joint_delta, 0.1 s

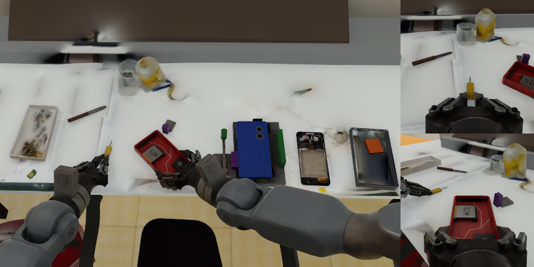R joints 4 72 -77 67 81 2 12, 643 106 9, 62 58 -53, 68 -73 -1, 84. L joints 40 -48 9 -81 -52 17 -11, 654 273 10, 83 -15 -53, -18 -98 0, 13. Camera 113 15 965, 54 0 -84, 1 -100 0

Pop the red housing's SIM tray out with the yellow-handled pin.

R500498499502499500502459 L500505496485494512493487
